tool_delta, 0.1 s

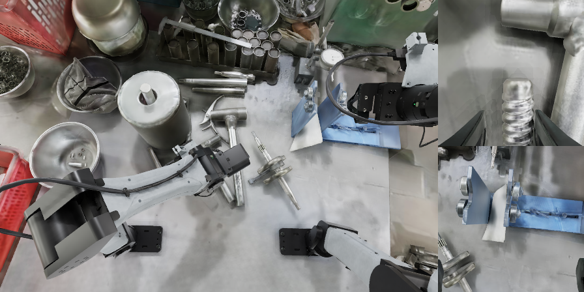R 304 423 216, -1 89 46, 100 2 -1, 98. L -60 702 130, -17 97 20, 80 2 60, 37. Camera 730, -1 95 30, 100 1 0

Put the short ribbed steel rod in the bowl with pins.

R500500500500500500500 L501500508500500501499
